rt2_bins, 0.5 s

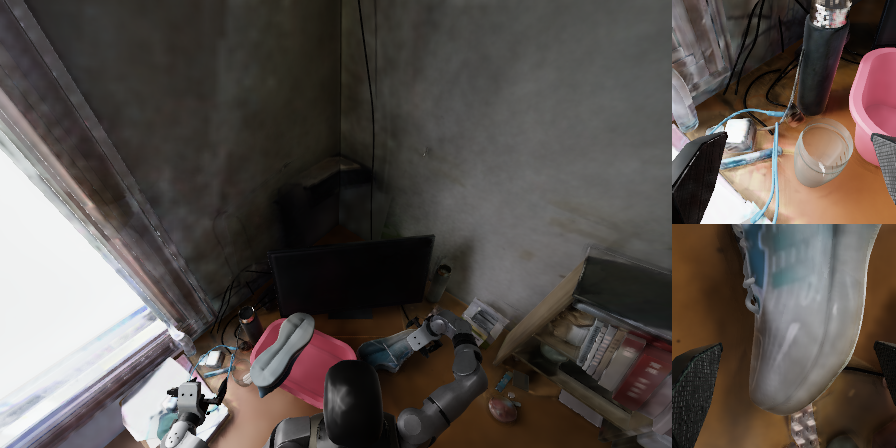R 298 -235 125, 10 31 -95, 82 52 26, 82. L 146 394 219, 91 -4 -41, -3 -100 2, 82. Camera -114 37 1110, 70 0 -71, 0 -100 0

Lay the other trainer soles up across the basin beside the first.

0 139 131 137 73 163 99 1 128 128 128 128 128 128 0
